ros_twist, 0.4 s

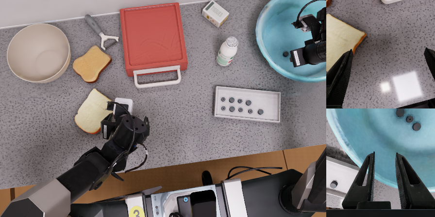R 392 -388 132, 25 3 -97, 13 -99 0, 25. L 280 126 144, 62 -16 -77, -25 -97 0, 94. Camera 109 54 987, 22 -3 -98, -15 -99 0

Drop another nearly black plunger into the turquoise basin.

right_twist: {linear: {x: -0.069, y: 0.132, z: -0.005}, angular: {x: 0.00, y: 0.00, z: 0.39}}
right_gripper: {position: 0.024}
left_twist: {linear: {x: 0.000, y: 0.000, z: 0.000}, angular: {x: 0.00, y: 0.00, z: 0.00}}
left_gripper: {position: 0.095}
